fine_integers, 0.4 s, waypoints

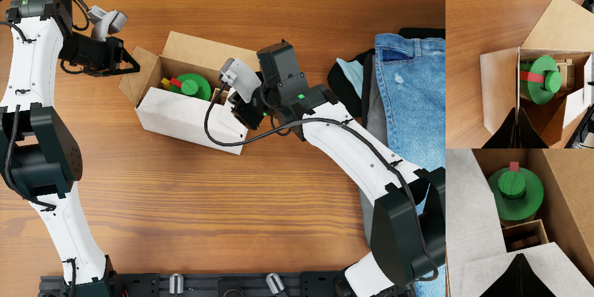R 386 -8 137, 38 54 -75, 83 -55 2, 0. L 457 202 149, 12 -68 -72, -27 -72 64, 3. Camera 29 35 866, 32 -3 -95, -1 -100 2
38603,-803,13697,-23483,-12759,-9068,0,45736,20206,14902,23808,-2683,2673,274

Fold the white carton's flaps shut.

39673,-3122,18657,-22575,-12770,-10166,28,45674,20594,15586,24090,-2727,2844,0
